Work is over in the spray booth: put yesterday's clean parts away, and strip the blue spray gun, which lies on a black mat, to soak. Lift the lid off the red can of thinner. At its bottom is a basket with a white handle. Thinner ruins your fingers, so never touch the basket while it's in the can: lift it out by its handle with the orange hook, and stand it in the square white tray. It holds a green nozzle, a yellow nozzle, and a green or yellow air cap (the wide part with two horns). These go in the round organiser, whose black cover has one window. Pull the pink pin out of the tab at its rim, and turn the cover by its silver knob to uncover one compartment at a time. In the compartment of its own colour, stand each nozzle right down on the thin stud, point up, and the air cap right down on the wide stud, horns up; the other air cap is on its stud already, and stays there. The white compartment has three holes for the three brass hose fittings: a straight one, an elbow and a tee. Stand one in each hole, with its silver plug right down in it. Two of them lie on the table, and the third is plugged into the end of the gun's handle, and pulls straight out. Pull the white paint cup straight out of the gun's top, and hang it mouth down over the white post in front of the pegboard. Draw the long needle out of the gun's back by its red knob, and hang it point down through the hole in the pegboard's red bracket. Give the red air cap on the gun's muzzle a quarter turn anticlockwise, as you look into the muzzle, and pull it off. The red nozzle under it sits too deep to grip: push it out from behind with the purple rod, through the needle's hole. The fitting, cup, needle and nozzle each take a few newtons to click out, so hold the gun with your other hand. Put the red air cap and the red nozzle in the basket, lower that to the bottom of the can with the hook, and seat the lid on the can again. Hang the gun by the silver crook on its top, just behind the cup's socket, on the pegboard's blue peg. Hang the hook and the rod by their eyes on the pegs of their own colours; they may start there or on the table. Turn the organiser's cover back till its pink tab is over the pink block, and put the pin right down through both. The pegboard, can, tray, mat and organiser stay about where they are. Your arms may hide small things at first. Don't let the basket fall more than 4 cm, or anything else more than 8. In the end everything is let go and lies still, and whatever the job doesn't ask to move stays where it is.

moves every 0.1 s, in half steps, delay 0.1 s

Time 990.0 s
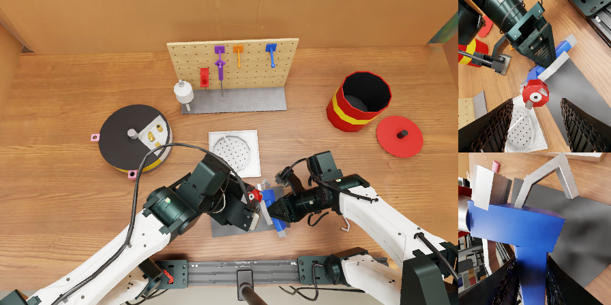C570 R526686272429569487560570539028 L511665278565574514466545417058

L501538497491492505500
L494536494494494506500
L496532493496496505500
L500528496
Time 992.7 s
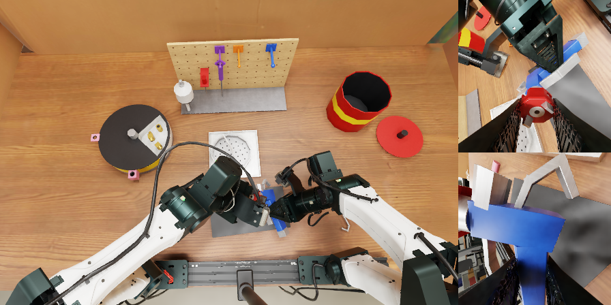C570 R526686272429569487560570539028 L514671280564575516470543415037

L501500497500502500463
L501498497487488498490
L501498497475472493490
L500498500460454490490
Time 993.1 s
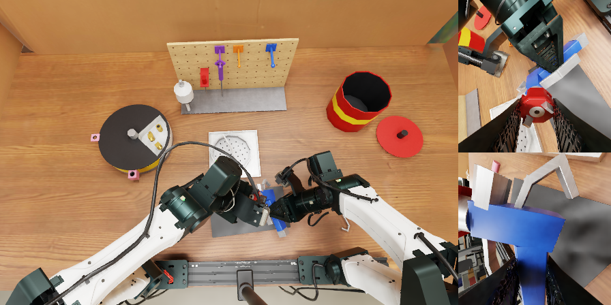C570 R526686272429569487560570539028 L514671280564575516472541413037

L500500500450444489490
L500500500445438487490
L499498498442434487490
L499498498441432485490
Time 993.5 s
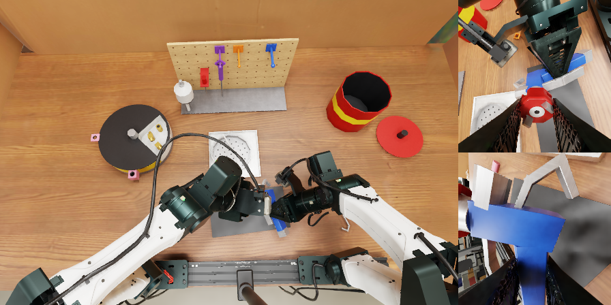C570 R526686272429569487560569539028 L514671280564575516497522403037

L499500498439432486490
L499500498439430486490
L499500498438430484490
L499500498438430484490
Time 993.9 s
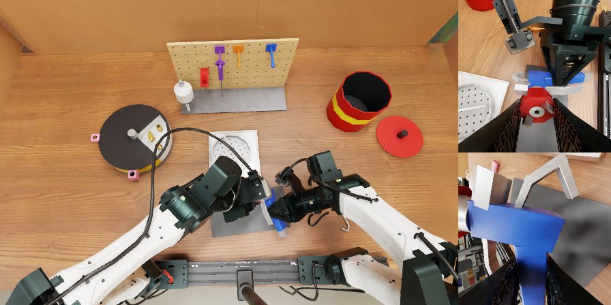C570 R526686272429569487560569540028 L514671280564575516530494405037

L499500498439432486490
L501500497439432486490
L501500497438432484490
L501500497444438486490
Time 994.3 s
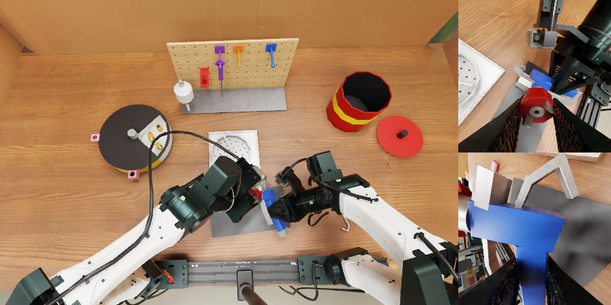C570 R527686272429569487560569540028 L514671281564575516557467425037

L500500496449444487490
L500500496466462492490
L500500496478478494490
L500498496484486495490
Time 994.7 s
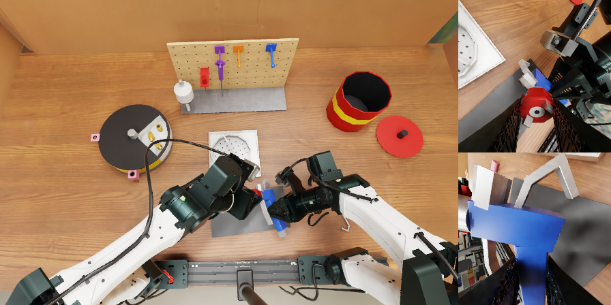C570 R527686272429569487560569540028 L514671281564575516570452446037

L500498496485486497490
L500498496486486496490
L501498497486486496490
L501498497486486496490
L501498497486488496490
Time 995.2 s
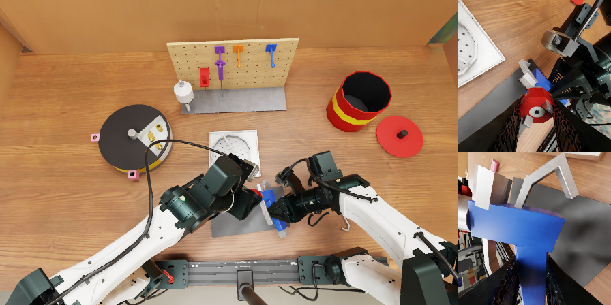C570 R527686272429569487560569539028 L514671280564575516570452448037

L502498499489490497490
L502496499494492497490
L503496498495494496490
L504496500
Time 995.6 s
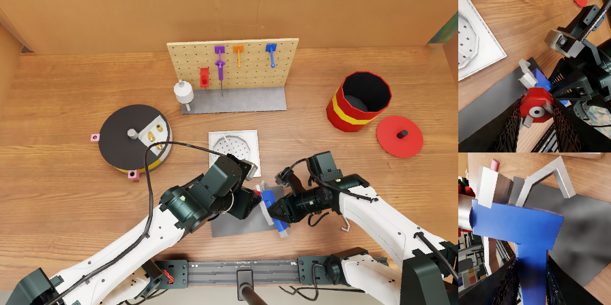C570 R527686272429569486560570539028 L514671280563576515572449453037

L504496500
L507472508505500493490
L511450515509500488490
L507446512509502488490
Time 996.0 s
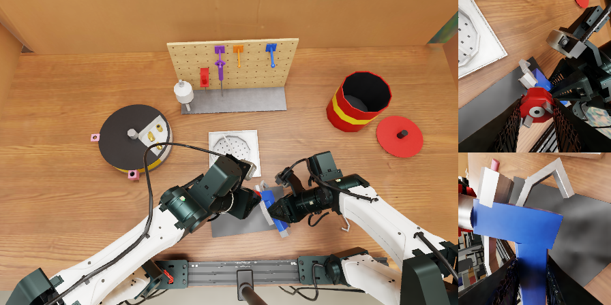C570 R526686272429569486560570539028 L513671280563576516573449455037

L505446509510504490490
R504504503 L502446508510504490490
R507506505501502493490 L500446509511506491490
R510510506501502490490 L495446507511506491490
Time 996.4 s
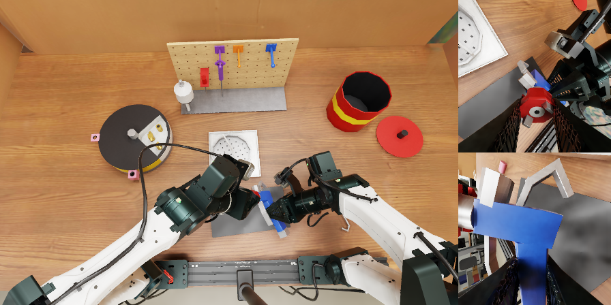C570 R525684271426565485556573539028 L512669280563576516574448456037

R513512507502502487490 L491444508512506493490
R516514507502504487490 L488436507514506492490
R519516510503504485490 L483432507516508491490
R522522511502506483490 L486446508515508494490
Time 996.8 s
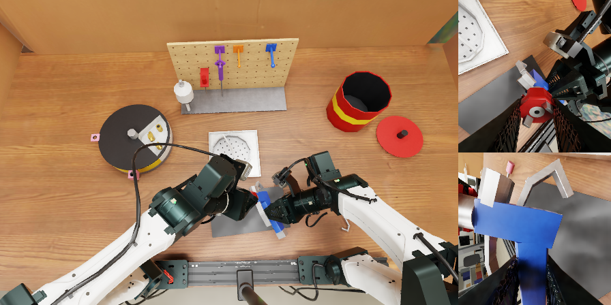C570 R523683270423562484552575540028 L511667279563576515574447458037

R526528510500508479490 L491460508513508495490
R530532508499508478490 L492472507514510497490
R529532507499508478490 L491478505512510498490
R529532507499508478490 L490484503512510500490
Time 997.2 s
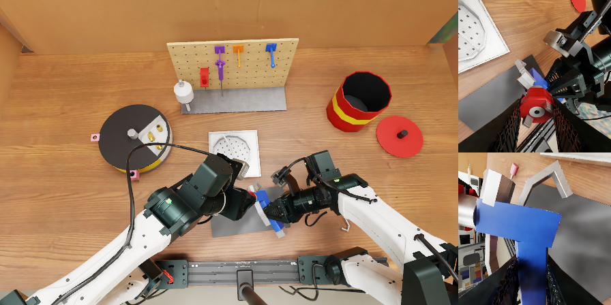C570 R522682271422561484551576542028 L510666278563576515574446459037

R529532507499508478490 L490488503513510502490
R529530507499508478490 L489490501511510503490
R529530507497508479490 L490490503511510503490
R529530507497508479490 L492490502513510502490
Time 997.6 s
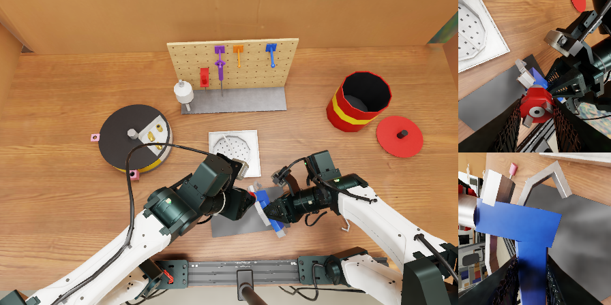C570 R522682271423561484551575542028 L509666278563576515574446459037

R528528505498508480490 L492490502513510502490
R528528505498508480490 L490490503513510502490
R526528506498508480490 L492490502512510500490
R526528506498508480490 L492490502512510500490
R526528506496508481490 L492490502513510502490
R526528506496508481490 L492490502513510502490
R525526504496508481490 L492490502512510500490
R525526504496508481490 L492490502512510500490
R525526504496508481490 L492490502513510502490
R525526504496508481490 L492490502513510502490
R525526504496508481490 L492490502512510500490
R525526504496508481490 L492490502512510500490
R525526504496508481490 L492490502513510502490
R525526504496508481490 L486510496506510506490
R525526504496508481490 L482532492501512511490
R525526504496508481490 L486538492499510507490
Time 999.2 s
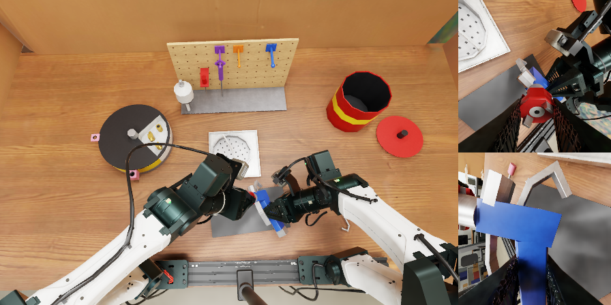C570 R523682271423562485552574542028 L509666278563576515574446459037

R525526504496508481490 L489544492497508504490
R520520503497508486490 L492546493496508500490
R516516500495506491490 L491546491493506499490
R513512499494506494490 L492546491490506499490
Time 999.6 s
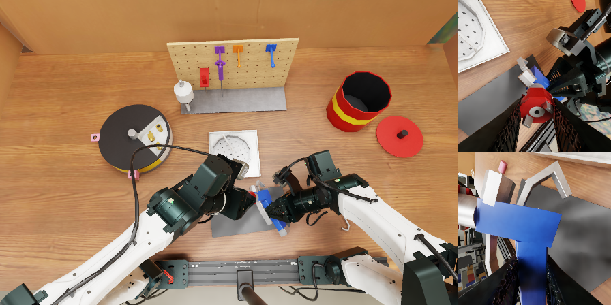C570 R525685272428567486557570543028 L510669279565574514572444459037

R508508498494504497490 L491548489487504498490
R503504498 L489542488492508502490
L485536485497512506490
R495496498 L486530483505516509490
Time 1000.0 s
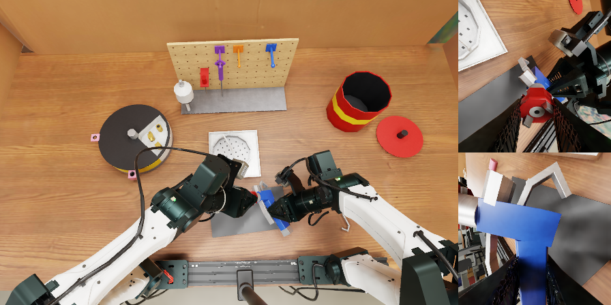C570 R527687272430571487562568539028 L511672280569572513570440462037

R490492494499498507490 L488530479510524510490
R490492494500498509490 L488530479508520509490
R490490494500498509490 L488530482502514508490
R489490497502496508490 L487528485498508508490
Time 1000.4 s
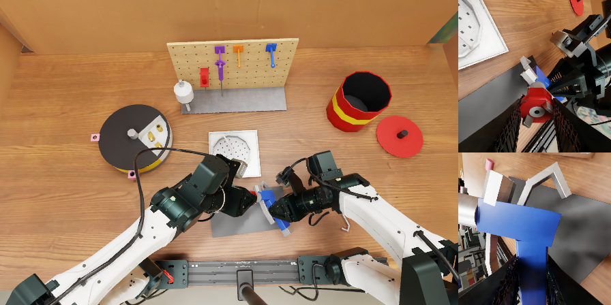C570 R528687272431571487563568538028 L511672280569571513570439463037

R490490499502496508490 L485528485493504508490
R490490499501498506490 L486528487492502507490
R490490499501498506490 L487528485491500505490
R491490500501498506490 L492506491505510504490
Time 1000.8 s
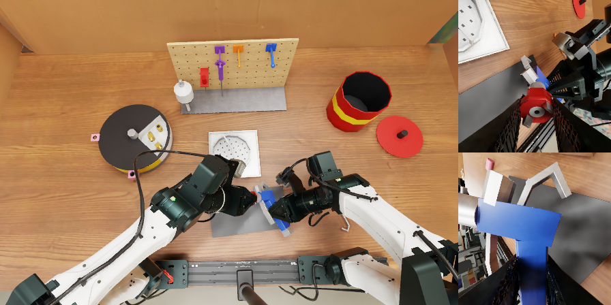C570 R527687272431571486562568538028 L511672280569571513571436471037

R493490499503496505490 L496488497517518502490
R493492499503496505490 L497486499522520502490
R496494500 L499490498520522503490
L499494498518520504490
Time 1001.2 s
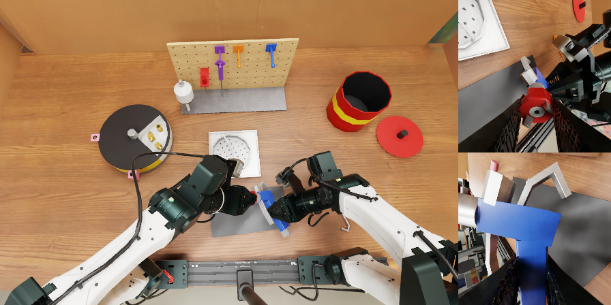C570 R527686272429569486560570537028 L511671280569571513571435473037

L499496498518520504490
L499496498518520504490
L499496498518520504490
L499496498516518505490
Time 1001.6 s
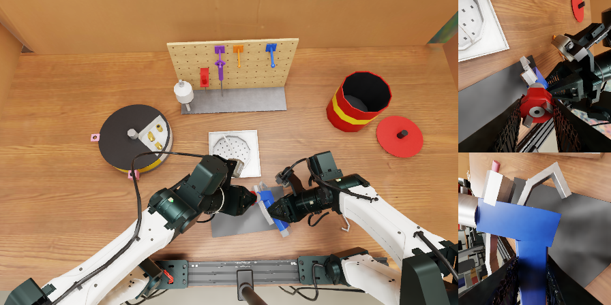C570 R526686272428568486560570538028 L511671280570571513571435472037

L499488498517516502490
L497480499518514499490
L496480500514508497490
R504504503 L494482501510504497490
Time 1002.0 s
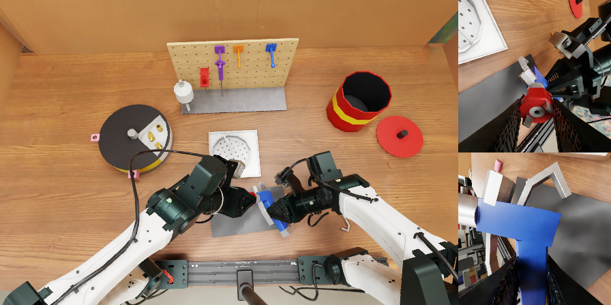C570 R526685271428568486558571540028 L510669279569571513570437467037

R505506504 L494486501505502497490
R505506504 L493486499503500496490
R505506504 L491486500501500497490
R505506502 L493482508503496494490
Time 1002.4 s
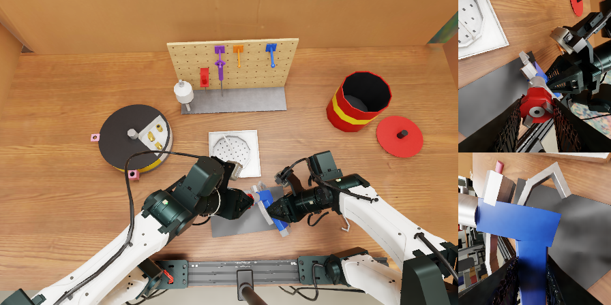C570 R526685272427567486558571540028 L508669277569571511571437469037

R506508499 L494478510506496494490
R503506498 L494478510506496494490
R503506496 L494464515510498494490
R503504496 L495446524516498491490
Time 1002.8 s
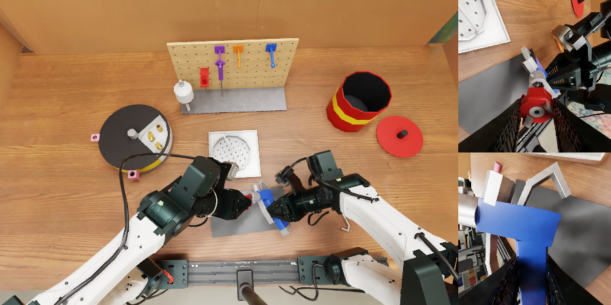C570 R526685272428568487559570540028 L507668276569571510571435473037

R501504497 L496442525517500490490
R501502497 L499442526520502491490
L499462519518504495490
L502478515516504496490
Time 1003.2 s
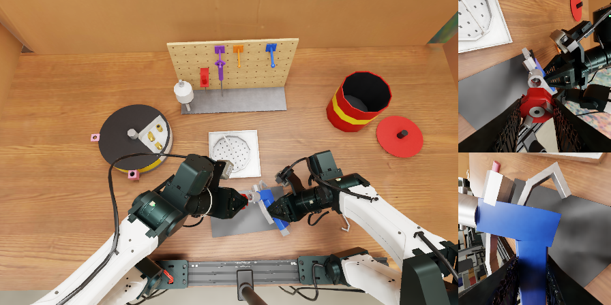C570 R526686272429569487560570539028 L505665277570571511571434476037

L503484517514504497490
L502490515513504499490
L501496513512504500490
L500502512510504501490
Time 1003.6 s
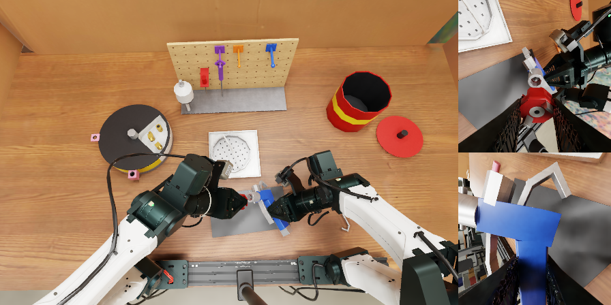C570 R526686272429569486560570539028 L504665276570571511571434476037

L500504512510504501490
L500502512510504501490
L500502512510504501490
L500502512510504501490
L500502512510504501490
L500502512510504501490
L499502510508504502490
L500502509507502501490
L499500507
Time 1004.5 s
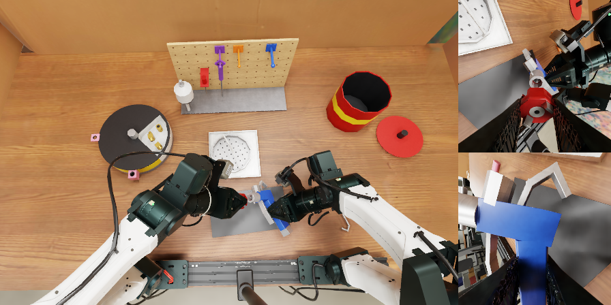C570 R526686272429569486560570539028 L504665277570571511571435473037

L497500504
L497502502
hold
hold
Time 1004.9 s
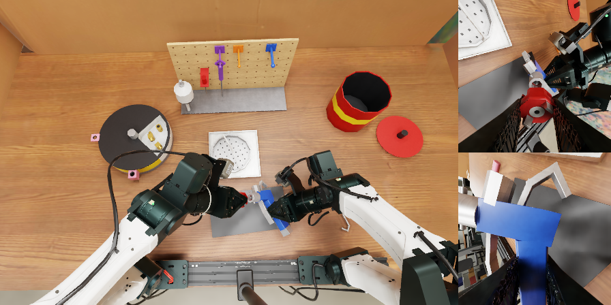C570 R526686272429569486560570539028 L504665278570570512570435471037

L498512501497498504490
L497522502494498506490
L498516517496506514490
L501504531500516521490
L507484553507526526490
L516466574519534521490
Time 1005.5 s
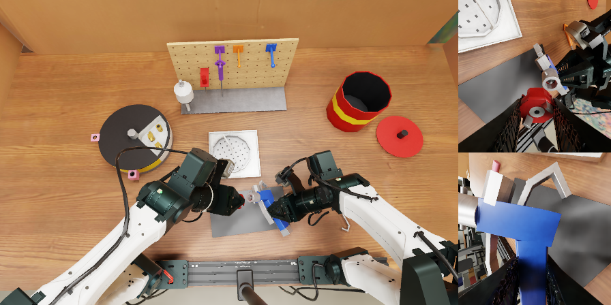C570 R526686272429569486560570539028 L503670279562578504576441473037

L514470579522538522490
L512480578521540525490
L512486578522540527490
L512490578522542527490
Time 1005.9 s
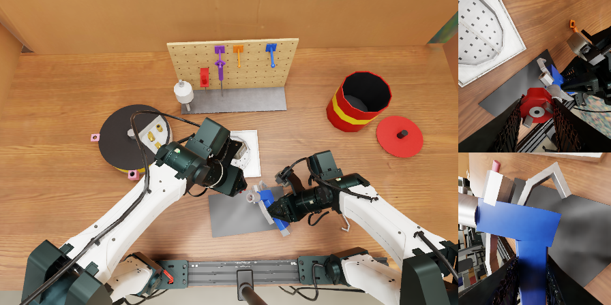C570 R526686272429569486560570539028 L504668289550586496577453458037

L512494574520542528490
L513498573520544528490
L513502573519542530490
L513504573519542530490
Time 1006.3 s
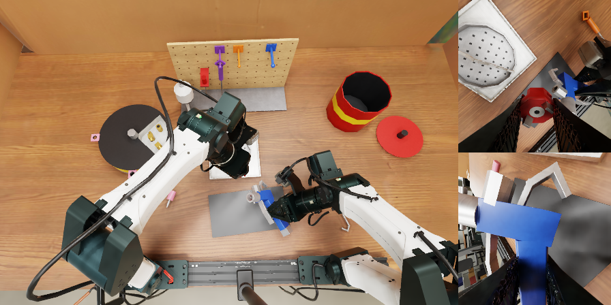C570 R526686272429569486560570539028 L505668300535593492573467441037

L510508575519542530490
L511512569518542531490
L513518568516544532490
L513522568516544532490
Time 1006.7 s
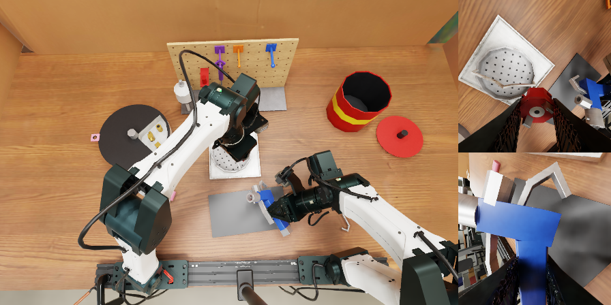C570 R526686272429569486560570539028 L506671311518598492565482426037

L510528563515540531490
L509530557514536529490
L505536534509526520490
L503540514505518513490
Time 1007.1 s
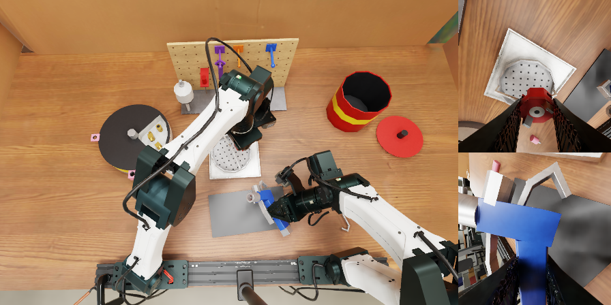C570 R526686272429569486560570539028 L506677320502600494552493415037

L502538499502510508490
L501536493499506507490
L504508495502504503490
L512476505508502498490
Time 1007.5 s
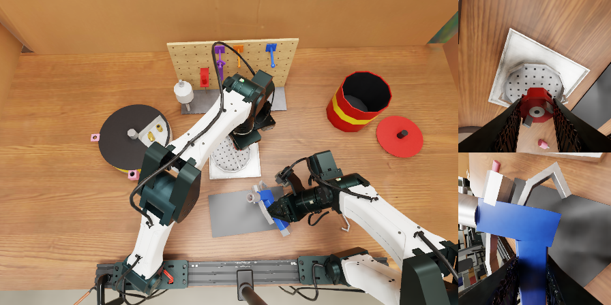C570 R526686272429569486560570539028 L506681322499600495548497412037

L513474507508502498490
L513476507507502496490
L513476507507502496490
L515476506507502496490
L515476506507502496490
L515476506507502496490
L512478505507502496490
L510482501505502497490
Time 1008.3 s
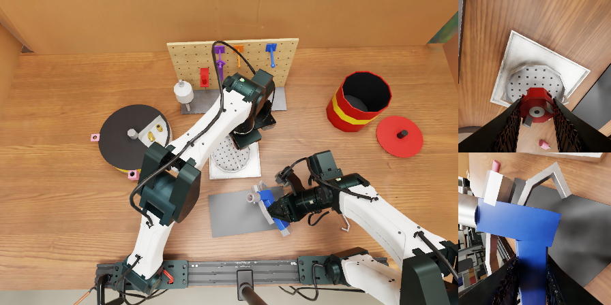C570 R526686272429569486560570539028 L506680322499600497548497412037

L506484499
L504486503
L502486503
L501488502
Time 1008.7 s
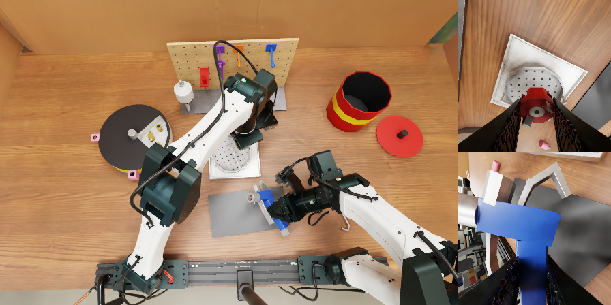C570 R526686272429569486560570539028 L507680322500600498547498412037

L500494500
hold
hold
hold
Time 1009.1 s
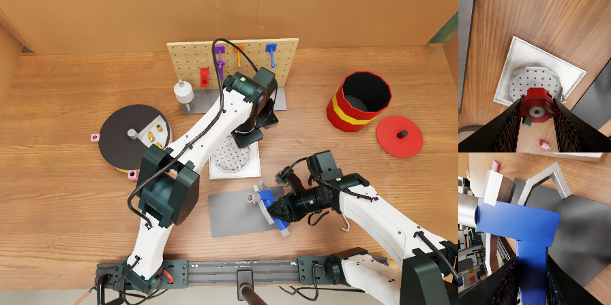C570 R526686272429569486560570539028 L507678323500600499547499412037

hold
L499504498
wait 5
L499524498
L498544501
L493560495
L486564492494498506490
L486558492494498506490
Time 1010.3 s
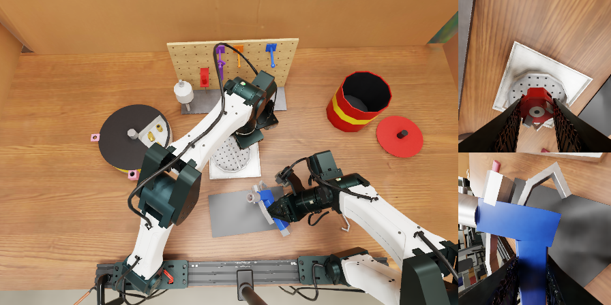C570 R526686272429569486560570539028 L508683324502600501547500412037

L487552493494498506490
L486552492493498504490
L486550492491498505490
L484550488491500505490
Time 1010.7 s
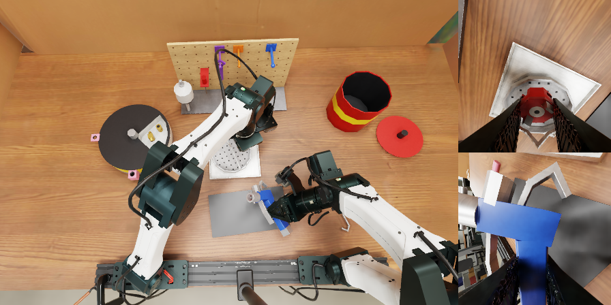C570 R526686272429569486560570539028 L508687324502600503547501412037

L487548489491500505490
L486552487491498508490
L485550490491498505490
L485550490490498506490
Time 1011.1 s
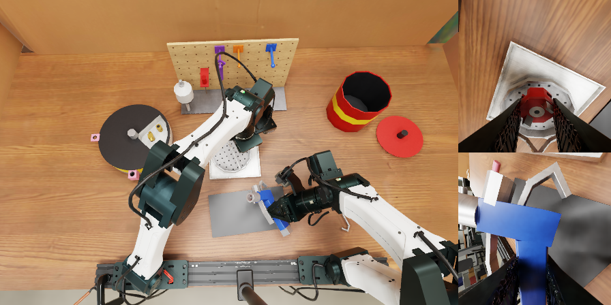C570 R526686272429569486560570539028 L508689325503600503547502412037

L483548486488498507490
L486544487490498506490
L486544487490498506490
L484544488490498506490
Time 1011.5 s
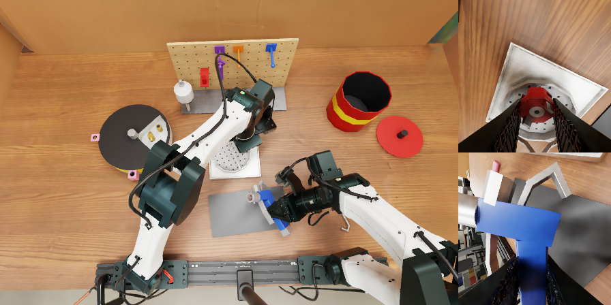C570 R526686272429569486560570539028 L509690325503600504547502412037

L484542488491498508490
L486540487490500506490
L487538489490500506490
L491530491491500505490
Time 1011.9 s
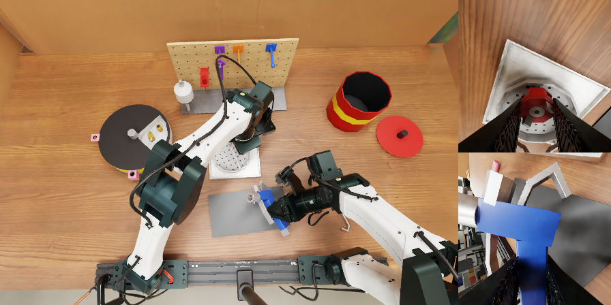C570 R526686272429569486560570539028 L508692324502600502547501412037

L495516496
L497504499
hold
hold
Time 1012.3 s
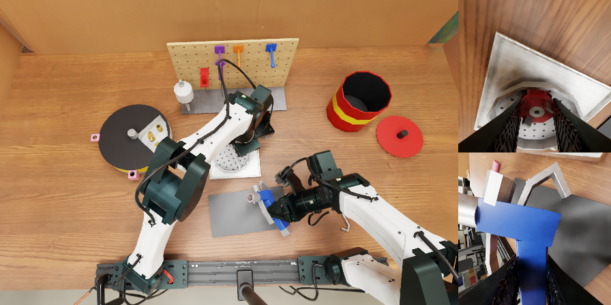C570 R526686272429569486560570539028 L507695323500600499547499412037

L498498501500500500514
L498498501500500500513
L498498501500500500511
hold
hold
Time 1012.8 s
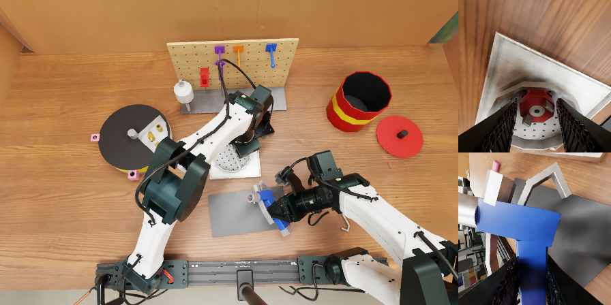C570 R526686272429569486560570539028 L507695323500600499547499412049

hold
L506476510507500496500
L513452520512500493500
L512428516512500493500
L513402515511500491500
L514380517513500490500
L515364519516500488500
L515372519515500489500
